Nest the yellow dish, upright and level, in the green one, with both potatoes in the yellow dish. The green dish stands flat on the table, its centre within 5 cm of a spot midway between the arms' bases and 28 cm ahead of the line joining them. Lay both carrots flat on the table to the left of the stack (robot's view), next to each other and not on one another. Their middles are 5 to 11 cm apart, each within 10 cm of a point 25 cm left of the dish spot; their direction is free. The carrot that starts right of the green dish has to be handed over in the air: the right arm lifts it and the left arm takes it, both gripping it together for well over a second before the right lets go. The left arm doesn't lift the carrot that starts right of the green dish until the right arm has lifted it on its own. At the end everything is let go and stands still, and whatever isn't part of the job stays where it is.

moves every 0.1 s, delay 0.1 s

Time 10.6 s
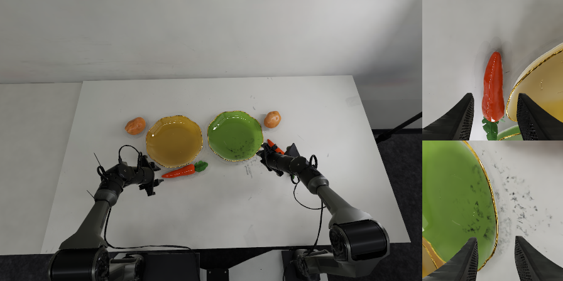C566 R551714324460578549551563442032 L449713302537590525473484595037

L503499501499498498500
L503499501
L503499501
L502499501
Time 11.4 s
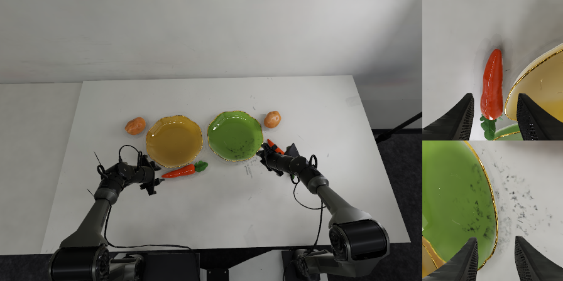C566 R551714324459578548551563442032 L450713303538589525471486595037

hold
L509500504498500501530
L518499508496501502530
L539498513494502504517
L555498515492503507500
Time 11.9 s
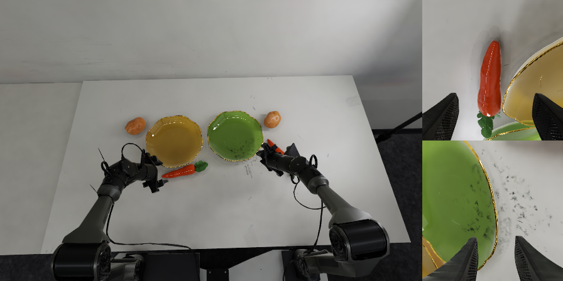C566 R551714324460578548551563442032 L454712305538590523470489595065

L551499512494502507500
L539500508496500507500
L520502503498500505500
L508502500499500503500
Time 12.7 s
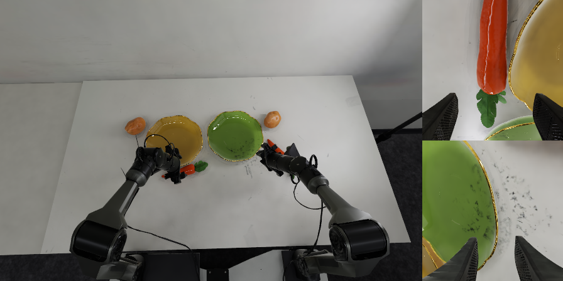C566 R551714324460578548551563442032 L471712310532594516471493595066

L488505496501504501471
L474512492502505500483
L460517490503506498500
L454517490505506497500
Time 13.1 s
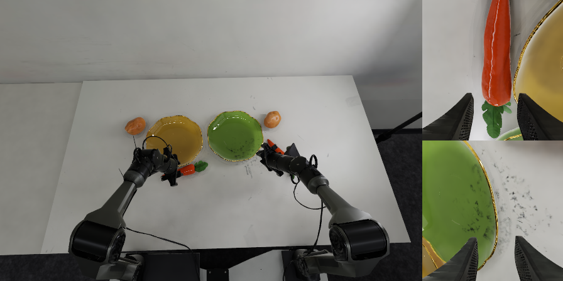C566 R551714324460578548551563442032 L468714309531594514475494597038

L453516492507506496500
L464512495507505497500
L474508497506504497500
L486502500505502499500
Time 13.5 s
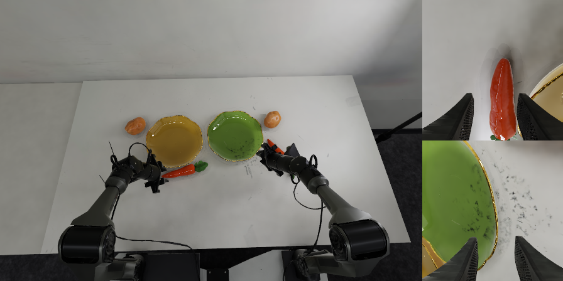C566 R551714324460578548551563442032 L452721304536592514481493598037

L493499502504501499500
L497498502503500500500
L498498502
L498498502
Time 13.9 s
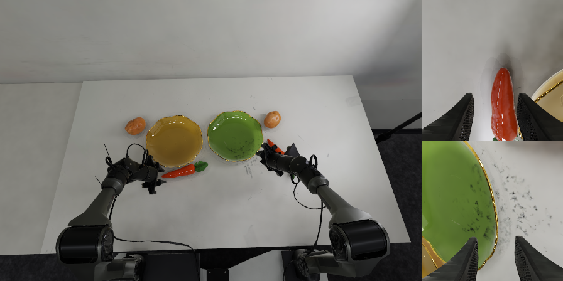C566 R551714324460578548551563442032 L451721304538591514483492598037

L498498502
L498499502
hold
hold
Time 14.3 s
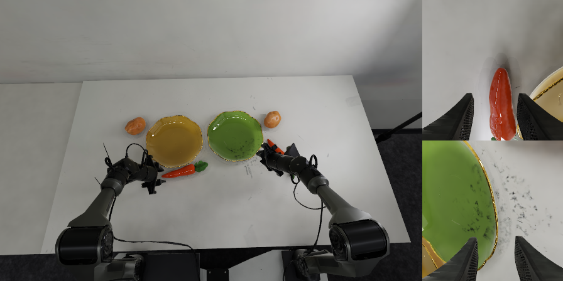C566 R551714324460578548551563442032 L450721304538591516483490598037

hold
hold
L504505502
L508510505
L511519507
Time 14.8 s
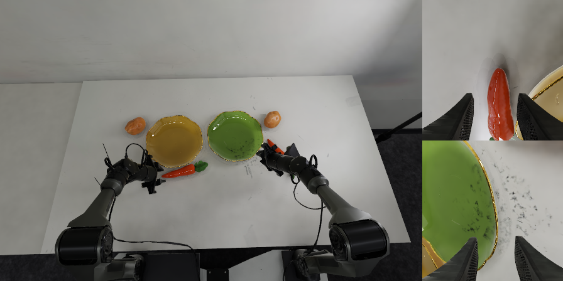C566 R551714324460578548551563442032 L450721305537591517482489598037

L515528507
L514529506
L512526504
L508517501
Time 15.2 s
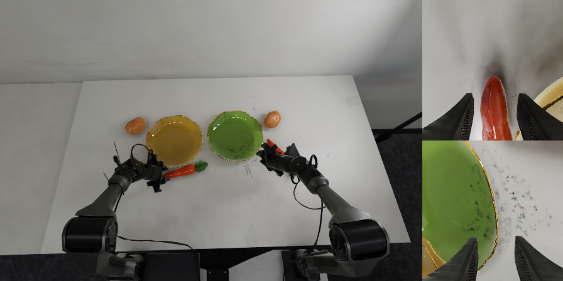C566 R551714324460578548551563442032 L453728307537591518481489598037

L505511499
L503506498
L503505498
L503505498
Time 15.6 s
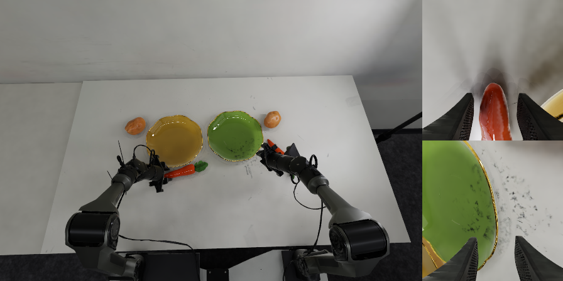C566 R551714324460578548551563442032 L454730308538591518481488598037

L503505498
L502504499
L501502499
hold
hold
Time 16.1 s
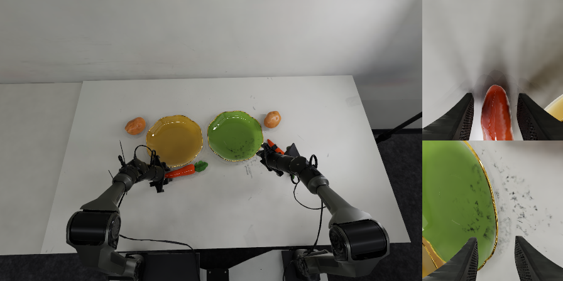C566 R551714324460578548551563442032 L455731307537591517482489598037

L501501500500499500464
L501502500500499500464
L501496498500499500478
L501490495499500500480
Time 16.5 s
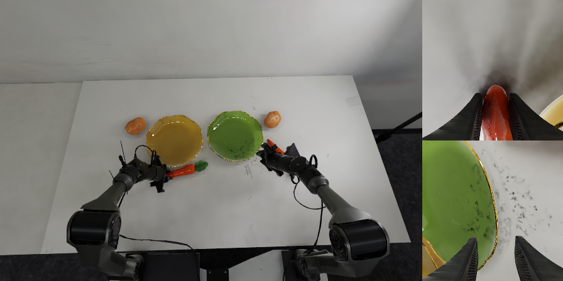C566 R551714324460578548551563442032 L455731308537591517482489598021

L502478490499500500480
L503467486500500500480
L503467485
L502474486
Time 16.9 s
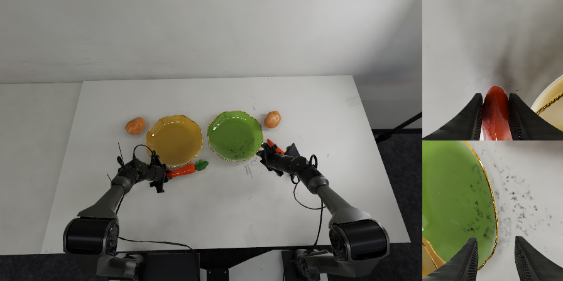C566 R551714324460578548551563442032 L456727306537591518481489597021

L501485489
L500491493
L500495495
L500496496
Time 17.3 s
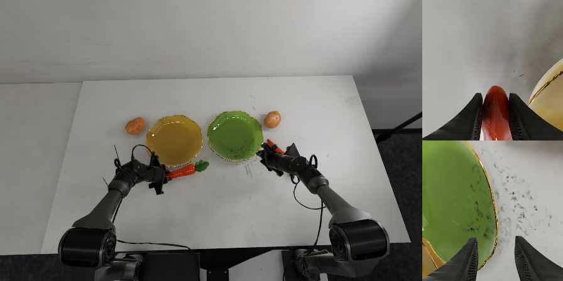C566 R551714324460578548551563442032 L456721304537591518480489597021

L500496496
L500495496
L500496497
L500498498
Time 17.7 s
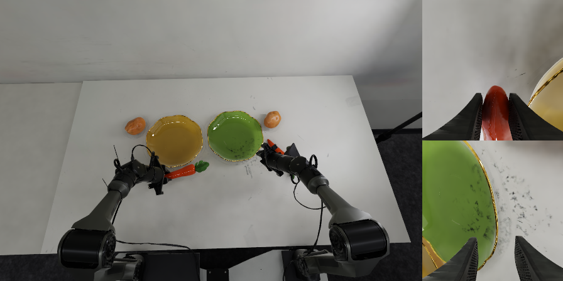C566 R551714324460578548551563442032 L456720303537591518481489598021

hold
hold
hold
L490500497500502500490
L480500495500504501490
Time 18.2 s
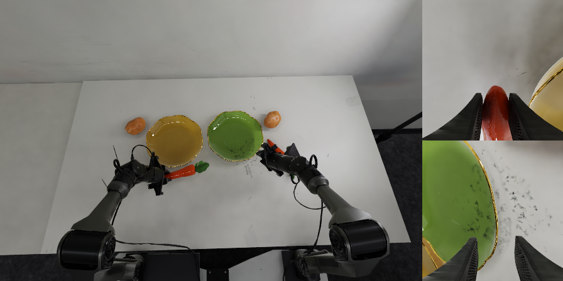C566 R551714324460578548551563442032 L456720303537591517481489598021

L457501486500508502490
L439501478499512503490
L430500466499515502490
L429499457500518501490
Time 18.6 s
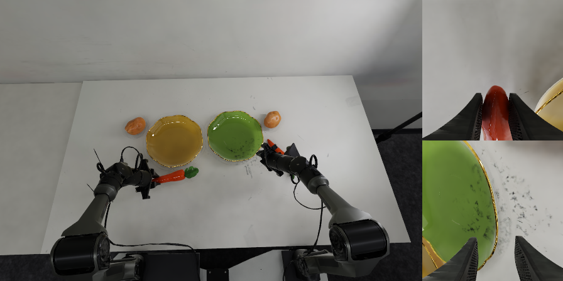C566 R551714324460578548551563442032 L443720298537592513489490599021

L444509458501516499490
L459518464501514498490
L478526478501509498490
L489530488500505498490
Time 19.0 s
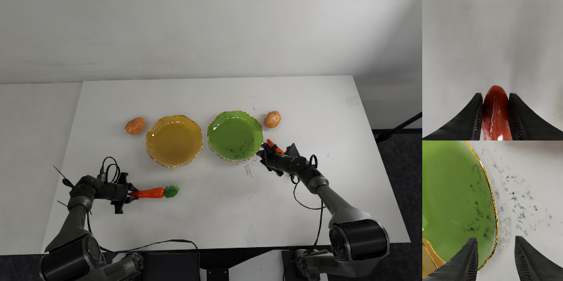C566 R551714324460578548551563442032 L426721287539592509502490599021

L495527496
L496521502
L496513504502499500525
L497507503501499500525
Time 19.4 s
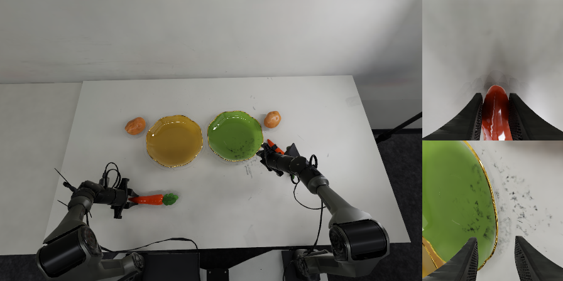C566 R551714324460578548551563442032 L425729283542591505509490599023

L497505503501499500520
L497504502
L497504502
L497504502
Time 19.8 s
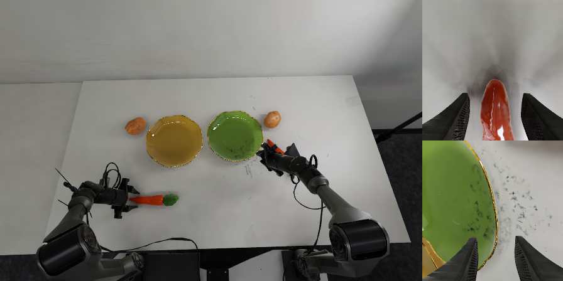C566 R551714324460578548551563442032 L424730283542591506509490599045

L498504502
L499502501
hold
hold
